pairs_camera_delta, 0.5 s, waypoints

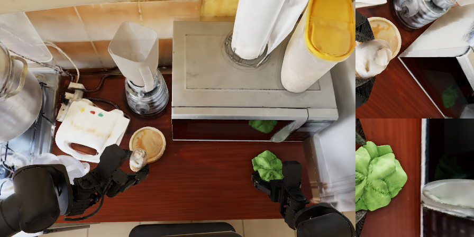R 333 185 1065, -1 -32 95, 100 -1 1, 95. L -114 126 885, 45 -22 87, 74 63 -23, 47. Camera 1084, 0 -33 -94

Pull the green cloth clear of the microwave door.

R: position x=-1 y=-4 z=+1 rotation rx=+0.1 ry=+0.0 rz=+0.0 grip=-74 | L: position x=+45 y=-104 z=-60 rotation rx=+1.2 ry=-0.1 rz=-1.5 grip=-43
